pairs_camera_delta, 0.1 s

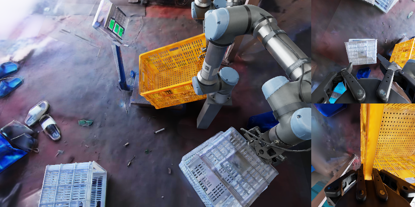R 415 -382 1475, 27 12 95, -95 20 25, 21. L 400 187 796, 0 46 89, -54 -75 38, 88. Camera 1749, 0 -45 -89

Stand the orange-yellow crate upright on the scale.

R: position x=+13 y=+5 z=+11 rotation rx=+0.2 ry=-1.5 rz=+0.7 grip=-21 | L: position x=+0 y=+0 z=+0 rotation rx=+0.1 ry=+0.0 rz=-0.1
